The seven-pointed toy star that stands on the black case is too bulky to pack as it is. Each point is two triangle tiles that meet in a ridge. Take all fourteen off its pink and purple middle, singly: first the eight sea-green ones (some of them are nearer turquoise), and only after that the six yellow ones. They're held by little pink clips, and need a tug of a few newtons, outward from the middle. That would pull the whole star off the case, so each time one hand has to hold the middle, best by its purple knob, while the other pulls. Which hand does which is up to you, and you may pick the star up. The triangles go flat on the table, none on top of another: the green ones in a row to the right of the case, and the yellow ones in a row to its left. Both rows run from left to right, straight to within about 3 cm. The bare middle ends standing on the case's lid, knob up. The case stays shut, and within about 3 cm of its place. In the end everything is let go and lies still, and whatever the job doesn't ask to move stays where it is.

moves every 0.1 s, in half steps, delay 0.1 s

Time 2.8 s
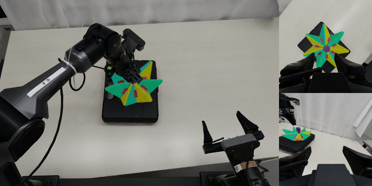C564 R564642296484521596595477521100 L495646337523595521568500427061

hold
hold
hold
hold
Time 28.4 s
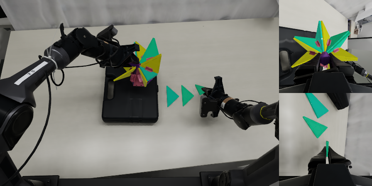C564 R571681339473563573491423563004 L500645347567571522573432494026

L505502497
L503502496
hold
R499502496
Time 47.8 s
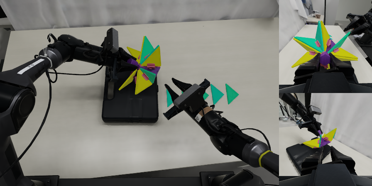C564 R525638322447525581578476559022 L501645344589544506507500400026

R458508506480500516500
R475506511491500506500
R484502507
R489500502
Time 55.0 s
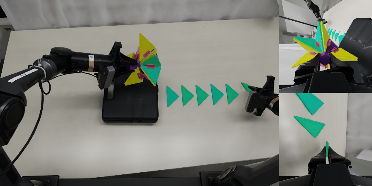C564 R622682342488562578505422563009 L500642340592535518470592475026

R503500476500500500536
R504500458500500500516
R492490458502496498500
R478480467503492495500
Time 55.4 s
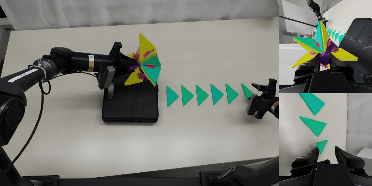C564 R622682338489562578507422562049 L500642340592535518470592475026

R439460500508484491500
R407442528511478488500
R375428544515472489472
R355418548518472489472
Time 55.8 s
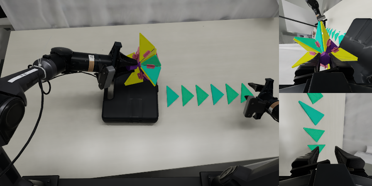C564 R613674338485559580498419559043 L500642340592535518470592475026

R348418536520472490485
R344420523522472492500
R345422507522474492500
R344424495522474494500
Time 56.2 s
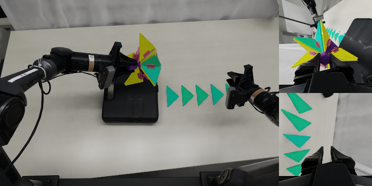C564 R587660344473549583484413547022 L500642340592535518470592475026

R344428476521472496500
R346430465521472498500
R352434445520472502500
R356436434520472504500
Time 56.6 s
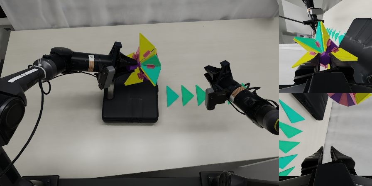C564 R560647341460538583476408531022 L500642340592535518470592475026

R365440421519470506500
R373444413519470508500
R389464434511472506500
R398480459505472505500
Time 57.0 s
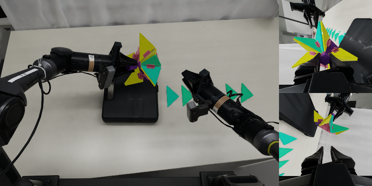C564 R537636328443526578476404515022 L500642340592535518470592475026

R427498489498480502500
R447504508496486499500
R471506512496494499500
R485506511
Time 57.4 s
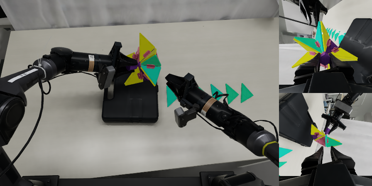C564 R525635325434525571476404511022 L500642340592535518470592475026

R494504507
R496502507
R496502507
R496502507
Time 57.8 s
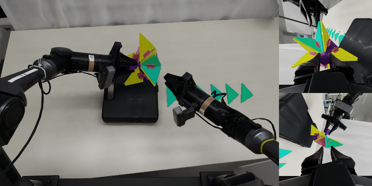C564 R524636325434525571476404512022 L500642340592535518470592475026

R497502504
hold
hold
hold
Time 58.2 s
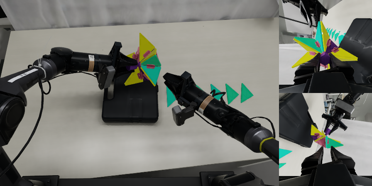C564 R524636326434526570476404512022 L500642340592535518470592475026

hold
R488502510498496500500
R476504518496494499500
R468510526496492499500
R464516525494492499500
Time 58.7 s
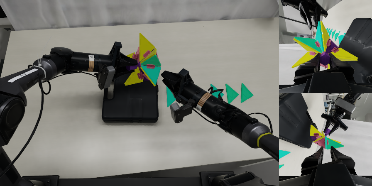C564 R522636328433526569475404513022 L500642340592535518470592475026

R467516524494492499500
R469514522496492497500
R476510516
R483508511
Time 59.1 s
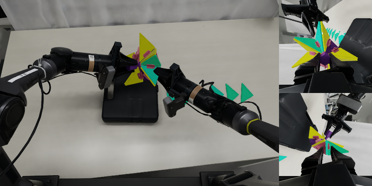C564 R516639332431529566474405515022 L500642340592535518470592475026

R491506504500496500478
R496502501500498500478
R498498500500498500491
R498496498
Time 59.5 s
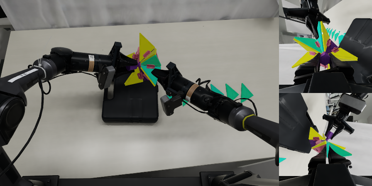C564 R515640333430530565473405515004 L500642340592535518470592475026

hold
R498496498
R506494489502500502497
R512490480
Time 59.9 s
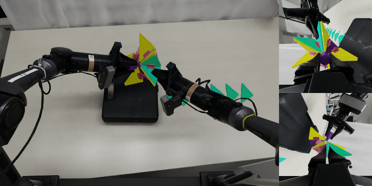C564 R515640333430530565473405515004 L500642340592535518470592475026

R538480455505506503497
R562474435509512504497
R586474428513520505497 L494502509
R602476431516528503497 L491504513502494502490
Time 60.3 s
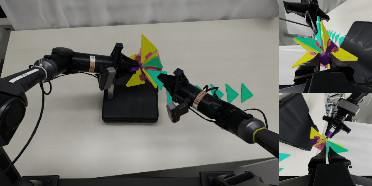C564 R521637326432528568475404514004 L501642339593534516470592475026

R603484466512532502497 L497502505
R600492500506532499497
R600506551495532497497 L503498495
R600518582486530497497 L503498495504502499490
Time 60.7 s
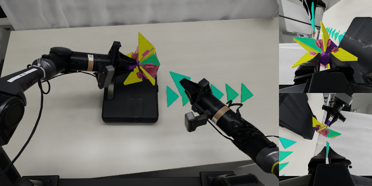C564 R538634323445523581478403512004 L499642341592536519470592475026

R612528600480530496497 L503500495522510502490
R624534605478530498497 L501500494538518504490
R636542593478528500497 L499502494560528506490
R644550582478528500497 L497504493574536507490
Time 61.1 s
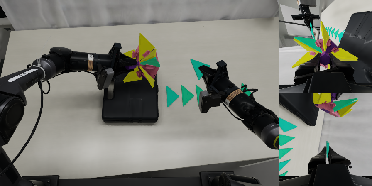C564 R557638339461532586480406526004 L499642341592535518466594489026

R650558563477528501497 L497504493569532504490
R651560551479528504497 L496500497557526501490
R654564537479528504497 L498496500533516501490
R656566528481526504497 L500496498516510499490
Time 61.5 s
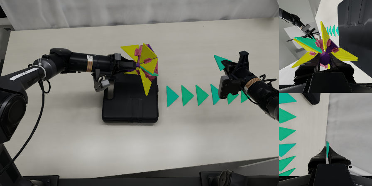C564 R583648350475543587487410541004 L499643340593532515465589528026

R657570512480526506497 L500494498507504497490
R657572499480526506497 L500496498
R654574484480526508497
R652578474482526509497
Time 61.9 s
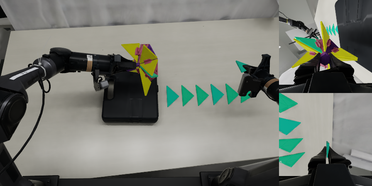C564 R609660352487552584497415552004 L499643341594532515465588533026

R640578463482524509497
R629578457484522509497
R600572461489516506497
R574570466491512504497
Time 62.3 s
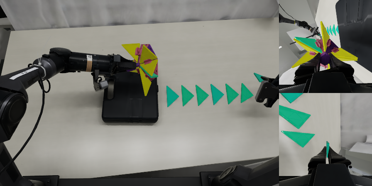C564 R632673347496559580509420560004 L499643340594531514466588533026

R539552479495506503497
R517534489
R505514497
R504504499
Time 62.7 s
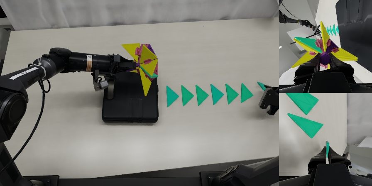C564 R639682343497563578514423562004 L499643340594531514466588533026

R504498501
R504496499
R504496499
R504496499
hold
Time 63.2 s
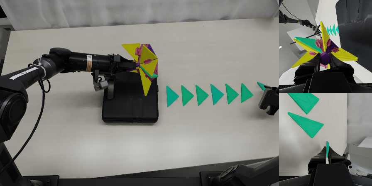C564 R639682343497562578513423562004 L499643340594531514466588533026

hold
hold
hold
hold
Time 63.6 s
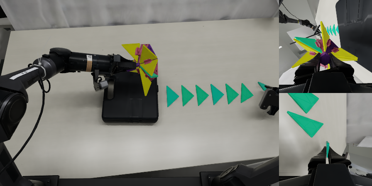C564 R639682343498562579513422562004 L499643340594531514466588533026

R498500498500500500540
R499500496500500500540
R499502475500500500535
R499502457500500500516
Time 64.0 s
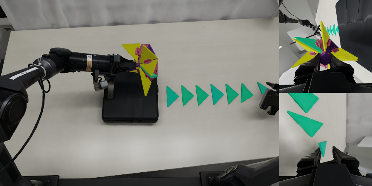C564 R639682343498562579513422561039 L499643340594531514466588533026

R484492458
R471478470502498498500
R438456512508496502500
R413438546512496502500
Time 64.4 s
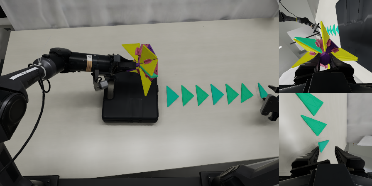C564 R638680337498561579513422561049 L499643340594531514466588533026

R380424569515494505472
R362418574515494507472
R353420562514494511485
R349422549514496513500
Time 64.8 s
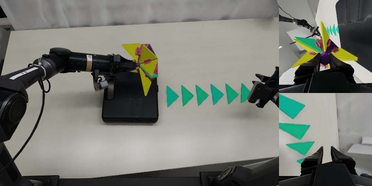C564 R619667348493553584512417554023 L499643340594531514466588533026

R345426532513496517500
R341428519512494519500
R339432500512494523500
R337434487509492524500
